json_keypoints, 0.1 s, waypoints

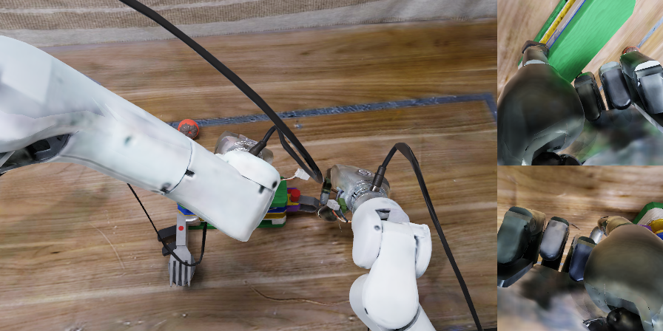R 505 -160 44, 20 29 -94, -83 55 0, 0, tips -3 -155 237, -5 -159 236, 5 -144 145, 30 -140 147, 46 -147 132. L 524 -24 87, 4 27 -96, 99 -13 1, 52, tips -51 135 236, -50 198 234, -22 150 141, 1 149 140, 15 160 128. Camera 29 42 881, 57 -9 -82, -15 -99 0
{"right": {"points": [481.9, -195.3, 156.5, 513.6, -165.9, 44.2, 496.9, -154.9, 44.1], "thumb": [-3.0, -154.8, 236.7], "index": [-5.1, -159.0, 236.2], "middle": [4.7, -144.0, 145.3], "ring": [29.8, -139.6, 146.7], "little": [46.4, -147.1, 132.5]}, "left": {"points": [519.1, -56.3, 203.0, 559.5, -28.7, 87.7, 488.5, -19.5, 87.2], "thumb": [-51.1, 134.6, 236.2], "index": [-49.5, 198.2, 234.1], "middle": [-21.8, 149.7, 141.5], "ring": [0.9, 149.0, 140.3], "little": [15.2, 159.9, 128.1]}}

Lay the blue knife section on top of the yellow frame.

{"right": {"points": [481.7, -195.1, 156.9, 513.4, -165.8, 44.5, 496.7, -154.8, 44.4], "thumb": [-3.1, -154.5, 236.9], "little": [46.3, -147.3, 132.4]}, "left": {"points": [519.2, -57.8, 203.3, 565.2, -32.0, 87.4, 481.0, -20.4, 87.7], "thumb": [-53.4, 128.9, 236.7], "index": [-51.3, 203.1, 234.2]}}
